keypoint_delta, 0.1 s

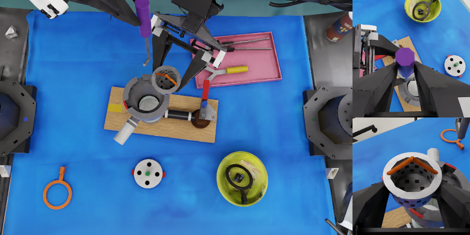R -1 439 172, -45 39 -80, -87 1 49, 45. L -40 260 189, 61 70 -38, -51 -3 -86, 16. Camera 668, 3 98 21, 100 -3 0

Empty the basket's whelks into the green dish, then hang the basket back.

R499502501460499522539498478 L500500500508500513492500487
